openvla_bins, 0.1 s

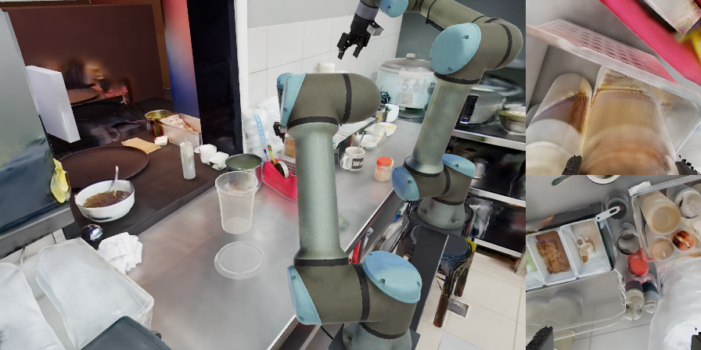R 345 -483 1393, -22 67 71, -82 27 -51, 87. L 121 -141 1436, 11 61 78, -96 -13 24, 61. Camera 732, 0 -88 -48

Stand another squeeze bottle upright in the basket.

128 128 128 128 128 128 255 128 128 128 128 128 128 63
